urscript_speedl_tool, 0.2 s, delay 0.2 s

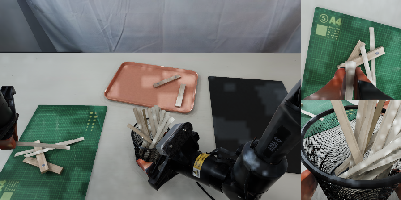R 5 447 265, -69 45 57, 64 1 77, 87. L -293 354 228, -17 99 1, -16 -4 99, 6. Camera 483, -1 72 70, 100 1 0

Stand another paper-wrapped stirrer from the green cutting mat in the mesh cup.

speedl(in_tool([0.000, 0.000, 0.000, 0.00, 0.00, 0.00]), a=5) # right
rq_move(55) # right
speedl(in_tool([-0.079, 0.002, -0.055, -0.86, 0.02, 0.88]), a=5) # left
rq_move(255) # left
